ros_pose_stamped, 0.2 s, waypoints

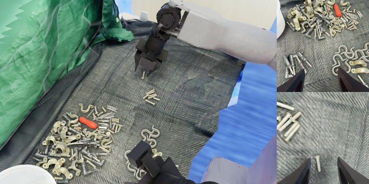R 526 -117 51, 25 30 -92, 95 13 30, 41. L 378 240 113, 73 -20 -65, -27 -96 0, 49. Camera 282 434 684, 27 -57 -78, -91 -43 0
right_pose: {position: {x: 0.5256, y: -0.1171, z: 0.0506}, orientation: {x: -0.629, y: -0.751, z: -0.199, w: 0.003}}
right_gripper: {position: 0.0411}
left_pose: {position: {x: 0.3784, y: 0.2401, z: 0.1129}, orientation: {x: 0.899, y: -0.125, z: 0.416, w: 0.055}}
left_gripper: {position: 0.0492}

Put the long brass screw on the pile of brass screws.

right_pose: {position: {x: 0.5235, y: -0.1285, z: 0.0484}, orientation: {x: -0.629, y: -0.759, z: -0.168, w: 0.001}}
right_gripper: {position: 0.0417}
left_pose: {position: {x: 0.3784, y: 0.2402, z: 0.1126}, orientation: {x: 0.899, y: -0.125, z: 0.416, w: 0.055}}
left_gripper: {position: 0.0499}
